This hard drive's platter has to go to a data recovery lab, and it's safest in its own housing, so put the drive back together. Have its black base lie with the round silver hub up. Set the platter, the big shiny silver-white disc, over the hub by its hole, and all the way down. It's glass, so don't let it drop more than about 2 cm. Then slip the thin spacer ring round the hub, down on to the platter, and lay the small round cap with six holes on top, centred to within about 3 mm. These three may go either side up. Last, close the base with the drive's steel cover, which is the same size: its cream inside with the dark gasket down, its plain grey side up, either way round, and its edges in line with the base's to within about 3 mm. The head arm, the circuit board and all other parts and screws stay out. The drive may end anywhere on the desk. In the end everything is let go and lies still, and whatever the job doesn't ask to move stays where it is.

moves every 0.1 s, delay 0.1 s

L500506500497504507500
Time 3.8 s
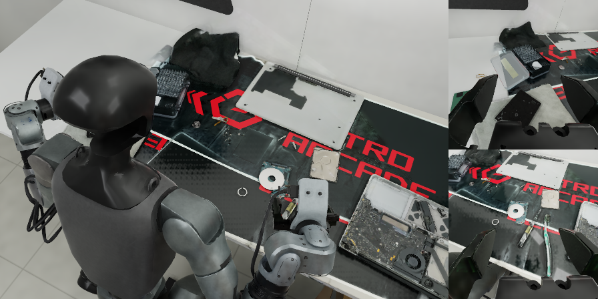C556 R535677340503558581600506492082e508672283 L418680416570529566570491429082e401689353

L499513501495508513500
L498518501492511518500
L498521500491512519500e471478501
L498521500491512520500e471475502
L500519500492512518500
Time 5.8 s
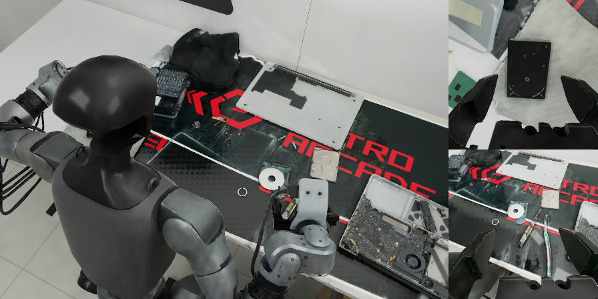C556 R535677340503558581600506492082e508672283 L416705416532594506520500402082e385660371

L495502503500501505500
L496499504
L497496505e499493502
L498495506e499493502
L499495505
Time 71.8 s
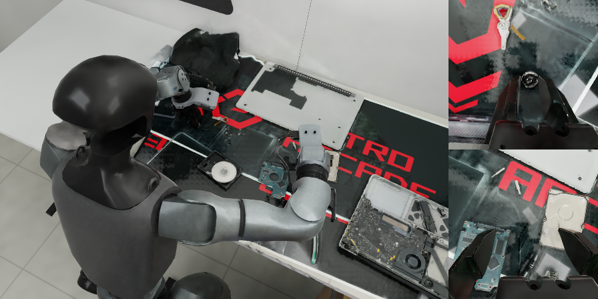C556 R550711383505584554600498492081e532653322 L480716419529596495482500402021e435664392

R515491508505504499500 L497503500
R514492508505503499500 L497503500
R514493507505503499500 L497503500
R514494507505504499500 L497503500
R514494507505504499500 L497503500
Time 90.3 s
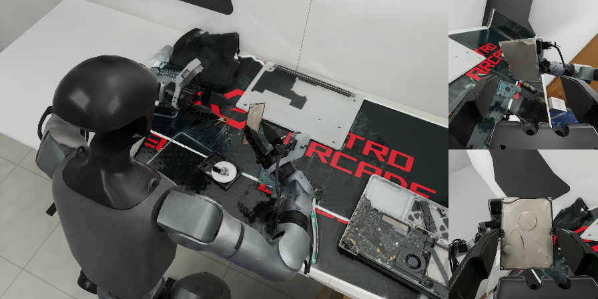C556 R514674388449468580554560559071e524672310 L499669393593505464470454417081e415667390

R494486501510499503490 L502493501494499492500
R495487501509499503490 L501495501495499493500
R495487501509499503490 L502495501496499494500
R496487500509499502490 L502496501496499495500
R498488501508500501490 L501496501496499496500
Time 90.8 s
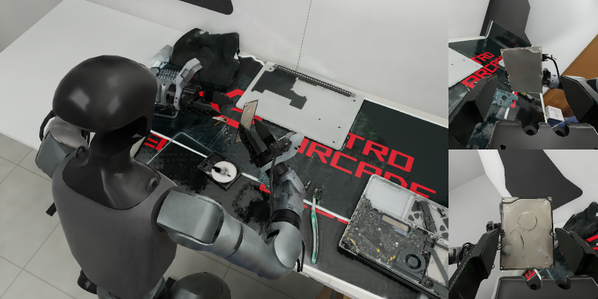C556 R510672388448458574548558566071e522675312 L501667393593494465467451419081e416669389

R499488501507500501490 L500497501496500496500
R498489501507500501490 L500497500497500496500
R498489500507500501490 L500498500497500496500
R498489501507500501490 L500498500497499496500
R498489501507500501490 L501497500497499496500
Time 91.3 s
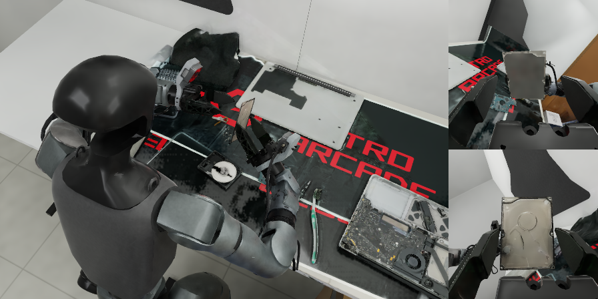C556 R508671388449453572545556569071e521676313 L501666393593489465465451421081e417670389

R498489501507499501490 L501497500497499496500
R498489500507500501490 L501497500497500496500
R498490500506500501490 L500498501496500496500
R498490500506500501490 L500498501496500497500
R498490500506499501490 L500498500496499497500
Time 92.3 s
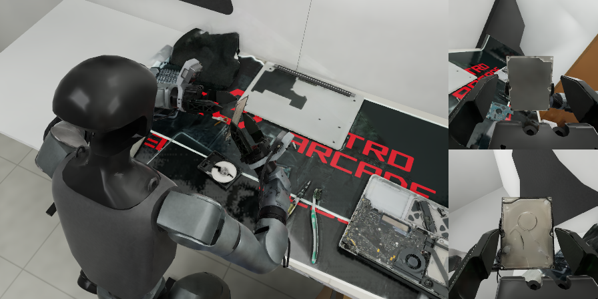C556 R505669388450444566538554575071e518679315 L502664394592480467462449423081e418673388

R502492500503501498490
R502492500503501498490
R502493500503501499490
R501495501
R501497500
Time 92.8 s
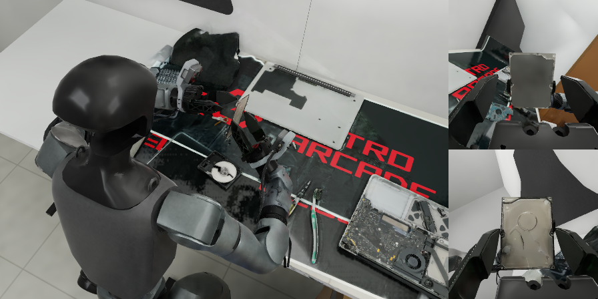C556 R505668388450443565539551576071e518679315 L502664394592479468462449423081e418673387

hold
hold
hold
hold
L504499496500501501500
L508498493
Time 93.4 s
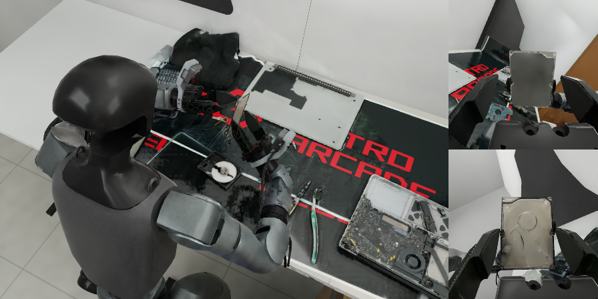C556 R505667388449443564540551576071e518679315 L502664393592479467461449424081e419673387

L511499492501502502500
L510499493502502502500
L508501495502501503500
L506503497
L506503497
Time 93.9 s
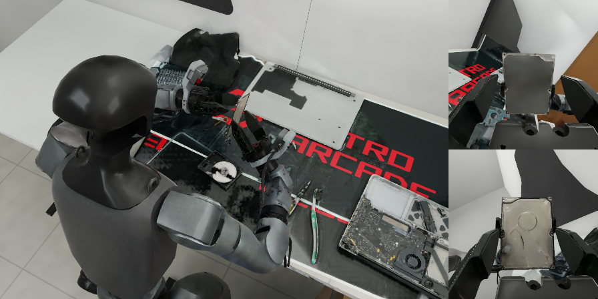C556 R505667388449443564540551576071e518679315 L506663391592480466461448424081e421673388

L507501495
L508501495
L506501497
L504501499
L502502500
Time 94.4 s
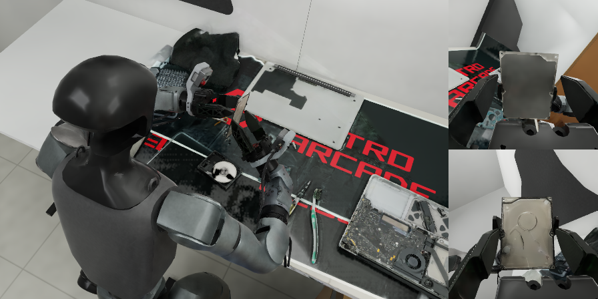C556 R505667388449443564540551576071e518679315 L508663389592480465460448425081e423673388

L502502500
L502502501
L502502501502500501493
L501501501501500501493
L500500500500500500486
L500500499500500500486
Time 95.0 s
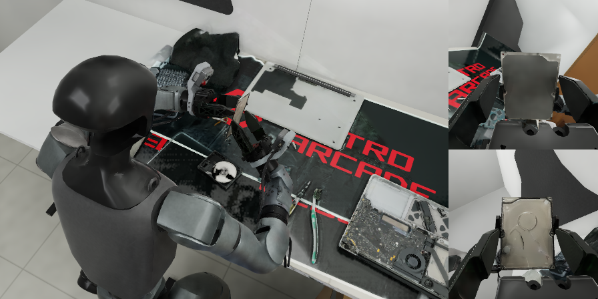C556 R505667388449443564540551576071e518679315 L508664390592481466461448424072e423673388

L500500499500501500486
L500500499500501500493
L500500499500501500493
L500500499500500500493
hold
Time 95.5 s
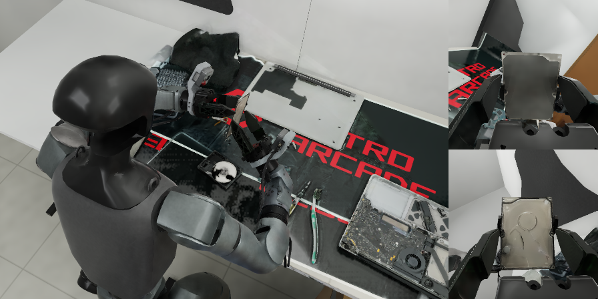C556 R505667388449443564540551576071e518679315 L508663390592481465461449424071e423673388

hold
hold
R500501501500500500514
R500501501500500500512
R500501501500500500509
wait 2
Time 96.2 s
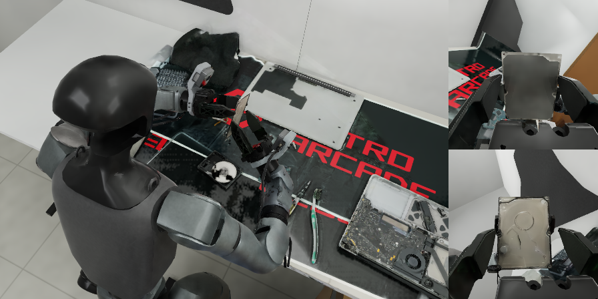C556 R506668388450443565540551576081e518679315 L508663389592481465460449424071e423673388

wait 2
R503498497 L497500503
R507496495 L494500505
R509495494 L492499506
R511494494 L491498505
R510495494 L492497504
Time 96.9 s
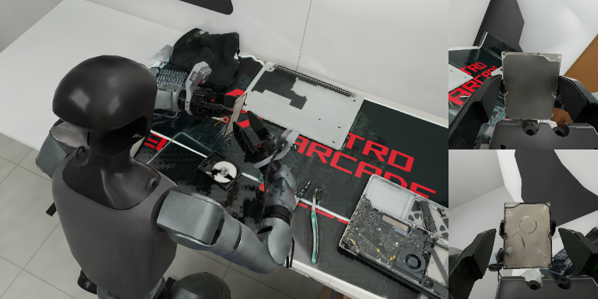C556 R507667387448443564540551576081e519678315 L506664391592483466462449423071e421673388

R510496495 L493497503
R509496496 L494497502
R508496496 L496497502
R508496496 L498497501
R508497496 L499497501
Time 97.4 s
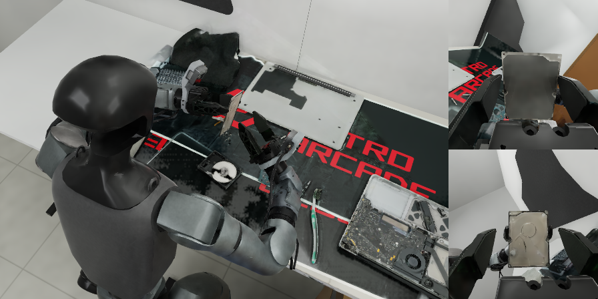C556 R510666385449443564540551576081e520677314 L504664391592483465461449423071e420672388

R508497496 L499497501
R508497497 L499497501
R508497497 L499498501
R507497497
R507497497
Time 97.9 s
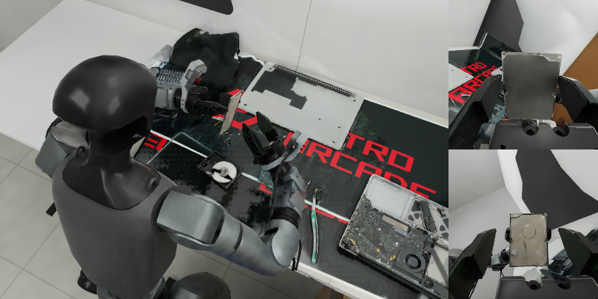C556 R512665384448443564539551577081e521676313 L504664391592482465461449424071e420672388

R507498497
R507498496
R508498496
R508497496
R508497497e498502498
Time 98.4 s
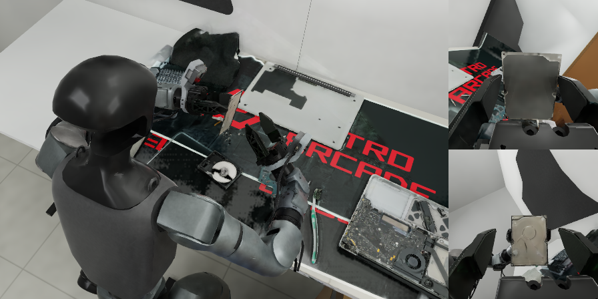C556 R513664383448443564539551577081e521675313 L504663391592482465461449424071e420672388

R507497497e498503498
R505499498
R503500498
R503500499
R502500499
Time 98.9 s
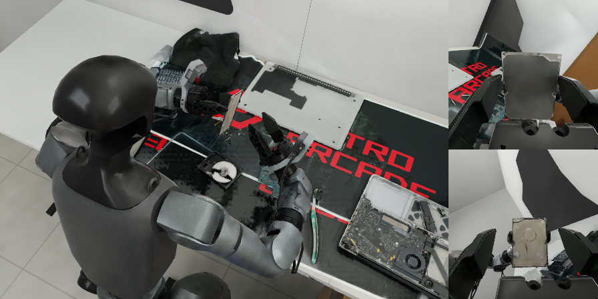C556 R515663383449443564539551577081e521676312 L504664392592482465461449424071e420672388

R502500499
R502500499
hold
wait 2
L496505500506503505490
L492511500512506509490
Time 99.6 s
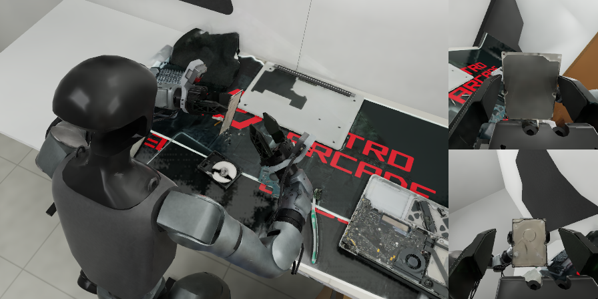C556 R515663383449443564540551576081e521676312 L504663392592482464461449423071e420671389

L490517500516508514490
L490522499516508515490
L489522499516508515490
L489522499516507515490
L489522500516507516490
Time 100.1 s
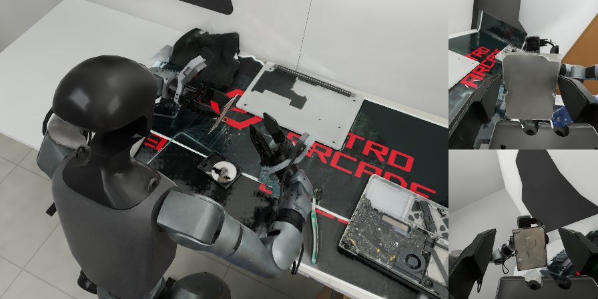C556 R515663383449443564540551576081e521676312 L499669392588510453460461417071e419664392

L488522500516507516490
L488522500516508516490
L488522501517508515490
L489523500517508515490
L489524501517507515490
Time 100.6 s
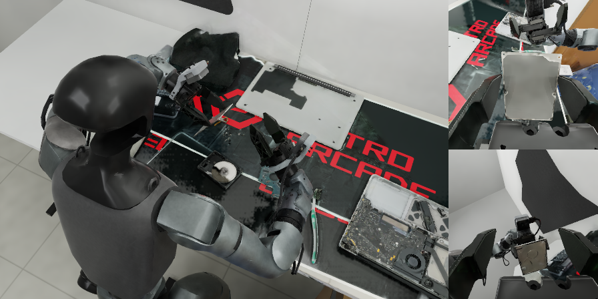C556 R515663383449443564540551576081e521676312 L495676392577539449457473414071e419657394

L489525501517507515490
L489526501517508515490
L490527501517508516490
L491527501517507516490
L493528499517508515490e511500501
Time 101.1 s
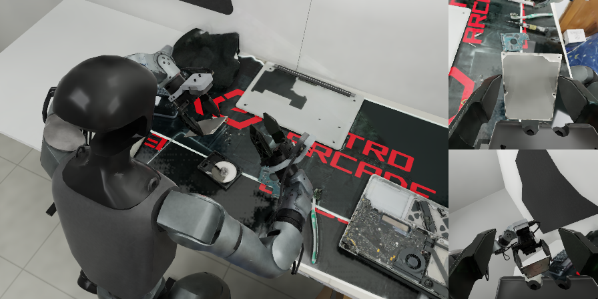C556 R515663383449443564540551576081e521676312 L491685392560566454451485414071e422653395

L493529500518508515490e512502500
L494529501518508514490
L493530502518507515490
L494527501517507514490
L495524502515506512490
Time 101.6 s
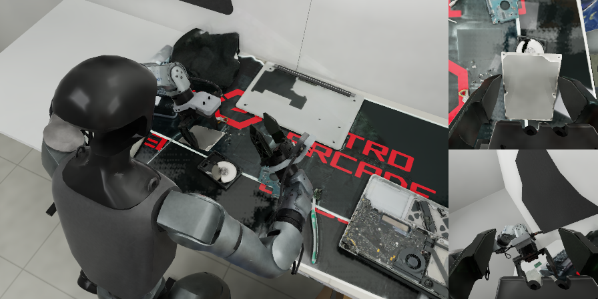C556 R515663383449443564540551576081e521676312 L488697391537587467442494419071e427653396

L496521503513504510490
L497514503509502506490
L498511503508502505490
L499509504507502504490
L499509503508502504490
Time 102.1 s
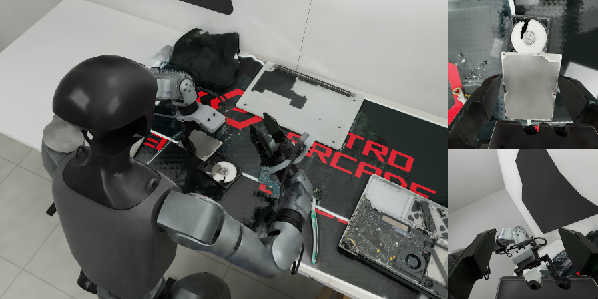C556 R515663383449443564540551576081e521676312 L487702390528593474439496421071e431652395

L499509503508502504490
L499509503507502504490
L500509503507503504490
L500507504506502503490
L500504505505501502490
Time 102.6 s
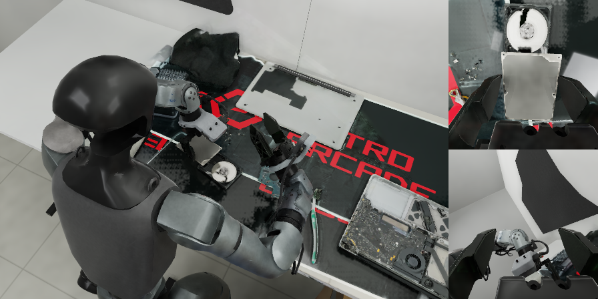C556 R515663383449443564540551576081e521676312 L486706390521596480436498423071e433652395

L500502504503500501490
L501501504
L502501504
L502501503
L501500503
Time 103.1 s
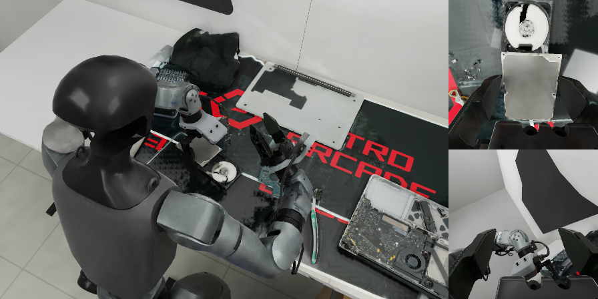C556 R515663383449443564540551576081e521676312 L486706390520596481435499424071e434652395

hold
hold
hold
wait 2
L509504492
L519507485
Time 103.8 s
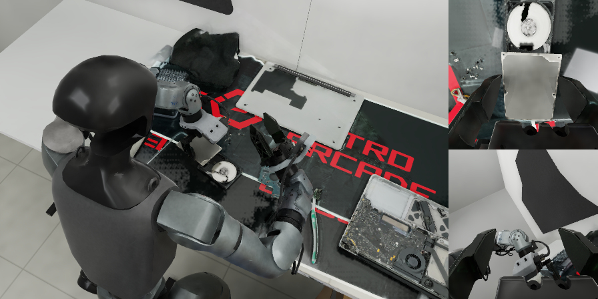C556 R515663383449443564540551576081e521676312 L487707391521596482436500424071e436653394

L523509482
L520509484
L515507489500497500490
L512507490
L509506491
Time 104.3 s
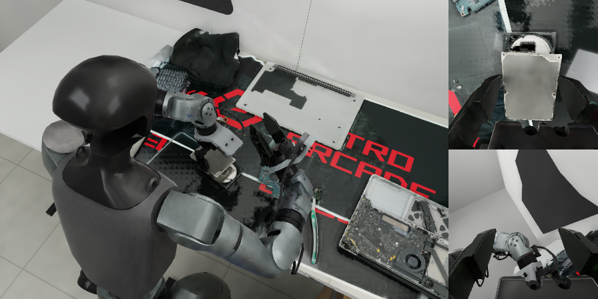C556 R515663383449443564540551576081e521676312 L496709383521596484435501424071e444655391

L508506491
L506505493
L505505494
L505504494
L504506495
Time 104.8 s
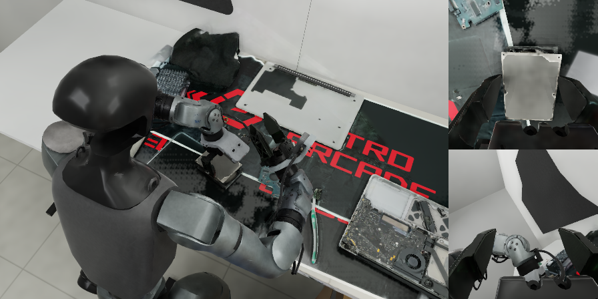C556 R515663383449443564540551576081e521676312 L499711381521596484436501423071e448657389

L503507496
L501506497
L500504498
L499503498
L499503498
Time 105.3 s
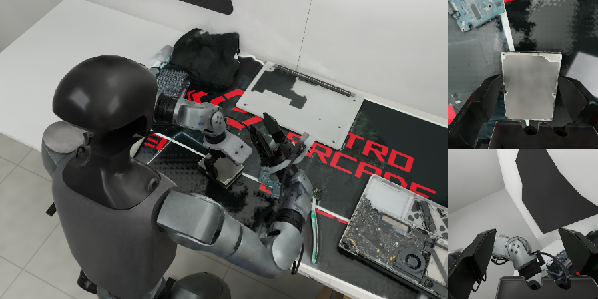C556 R515663383449443564540551576081e521676312 L500712381521596484437501423071e449657388

L499503498
L499503498
L499502498
hold
hold
hold
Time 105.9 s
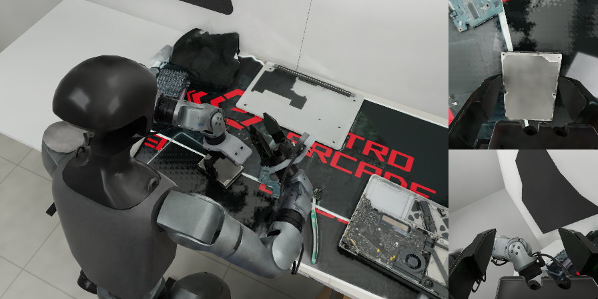C556 R515663383449443564540551576081e521676312 L500713380521596483437500423071e449658388

hold
L499500499
L499501498
L499501498
hold
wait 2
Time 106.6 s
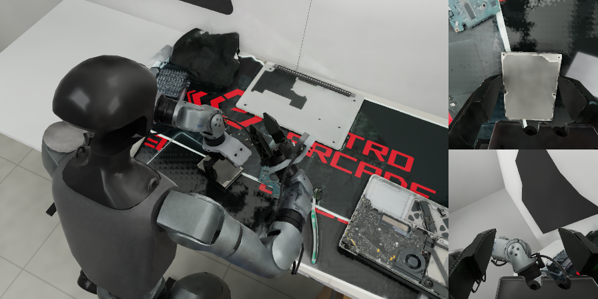C556 R515663383449443564540551576081e521676312 L500713380521596483436500423071e449658388

hold
L500499500499500500514
L500499500499500500509
L500499500499500500507
hold
hold
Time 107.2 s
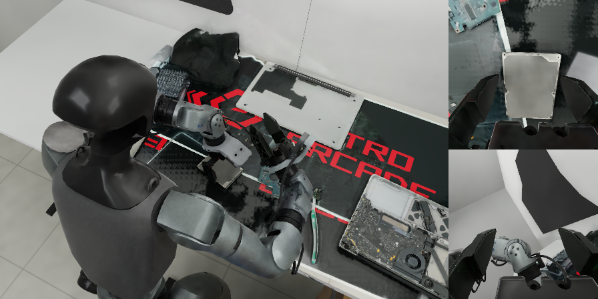C556 R515663383449443564540551576081e521676312 L500713380521596483436500423079e448657389

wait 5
L496489504
L492479507
L482472514
L475473517
L480483512
